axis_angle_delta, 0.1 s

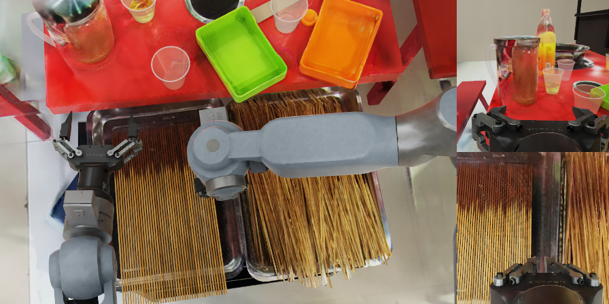R 380 18 101, 1 0 -100, -3 -100 0, 13. L 540 202 222, 94 -16 -28, -18 -98 -2, 103. Camera 117 54 1287, 28 -5 -96, -18 -98 0

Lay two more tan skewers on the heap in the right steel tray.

right position: 0.2 0.6 -1.1; rotation: 0.07 0.68 -0.73 0.6; gripper: 1.5
